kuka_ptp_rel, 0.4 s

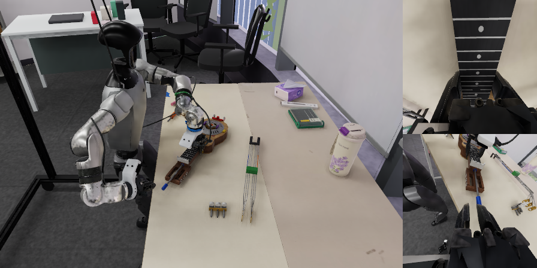R joints 46 -86 23 28 39 -83 24, 101 -276 59, 55 67 -50, 83 -46 31, 14. L joints -88 6 -84 10 -6 61 -68, 246 -60 26, 0 -1 -100, -89 46 0, 44. Camera 257 -963 768, 1 81 -59, 100 -2 0

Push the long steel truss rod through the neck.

R: PTP_REL {A1 -7.32, A2 3.45, A3 1.69, A4 2.17, A5 6.03, A6 3.52, A7 9.68}
R: GRIP(12.9)
L: GRIP(28.6)
